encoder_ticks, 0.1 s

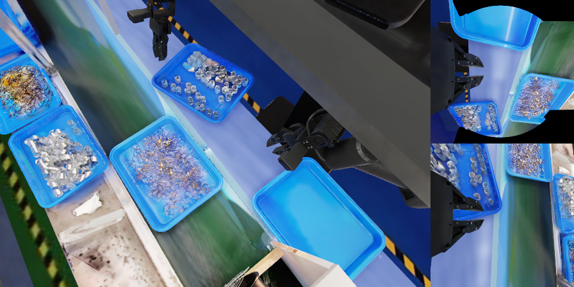R joints 65 -52 -57 -105 -54 56 28, 204 -617 83, 34 8 -94, -5 -99 -10, 26. L joints 6 38 -42 -145 113 26 86, 173 11 116, 14 -36 -92, 8 -92 38, 27. Camera 529 103 866, -27 -29 -92, -74 68 0
2789,1459,1399,854,1438,2683,2364,26,2118,2484,1568,402,3338,2339,3027,27

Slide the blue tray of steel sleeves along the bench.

2789,1459,1399,854,1438,2683,2364,28,2073,2366,1471,477,3316,2310,3071,28
